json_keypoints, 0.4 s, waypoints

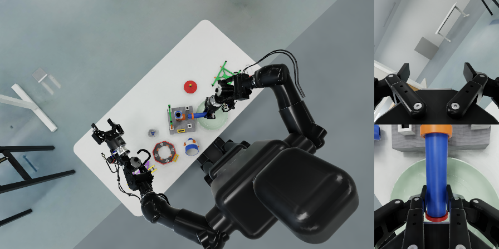R 332 -108 56, -3 39 -92, 79 -55 -26, 29. L 645 321 264, 99 -11 0, -6 -56 -83, 88. Camera 274 85 1173, 8 -6 -99, -69 -73 -1
{"right": {"points": [335.8, -155.4, 166.7, 312.4, -94.9, 62.8, 351.5, -121.8, 49.9]}, "left": {"points": [525.5, 334.5, 263.2, 641.5, 291.0, 219.0, 648.1, 351.1, 308.0]}}

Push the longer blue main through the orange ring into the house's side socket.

{"right": {"points": [342.3, -146.5, 168.4, 320.5, -87.0, 63.9, 356.6, -112.0, 52.1]}}
